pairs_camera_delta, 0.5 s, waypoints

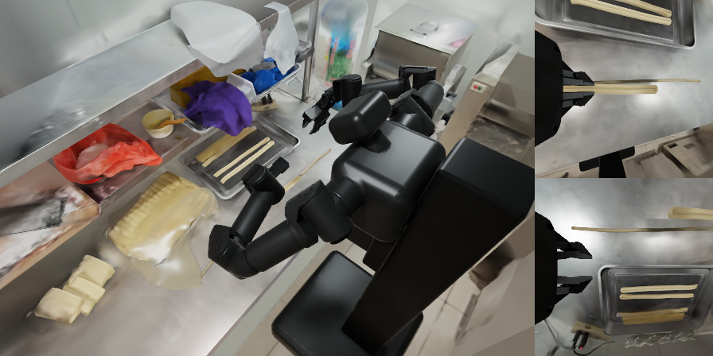R 188 -225 1515, -34 52 79, -68 -71 18, 35. L 14 84 1340, 23 38 90, 70 57 -42, 12. Camera 1171, 0 -63 -78

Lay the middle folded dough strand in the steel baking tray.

R: rotation rx=+0.0 ry=+0.0 rz=+0.1 | L: position x=-55 y=-159 z=+122 rotation rx=+8.8 ry=-7.8 rz=+5.0 grip=-6
